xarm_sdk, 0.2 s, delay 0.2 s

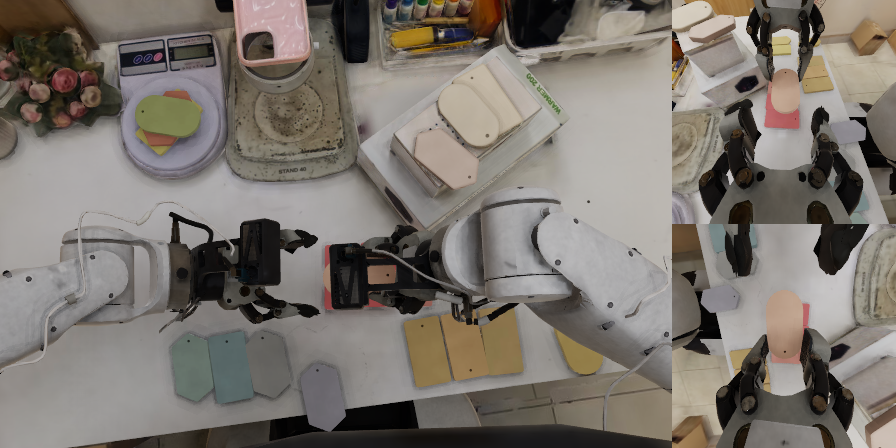R 285 -48 119, 0 53 -85, 100 0 0, 46. L 286 34 134, 0 -92 -39, -100 0 0, 74. Camera 208 5 903, 18 -1 -98, -5 -100 0
right.set_servo_cartesian([284.6, -47.9, 118.8, -179.9, -32.1, 90.0])
right.set_gripper_position(326)
left.set_servo_cartesian([286.1, 33.6, 134.0, -179.4, -67.3, -90.4])
left.set_gripper_position(521)

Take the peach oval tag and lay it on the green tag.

right.set_servo_cartesian([284.4, -47.9, 118.7, -179.8, -32.1, 90.0])
right.set_gripper_position(0)
left.set_servo_cartesian([284.0, 2.5, 118.8, -179.2, -68.3, -91.2])
left.set_gripper_position(517)
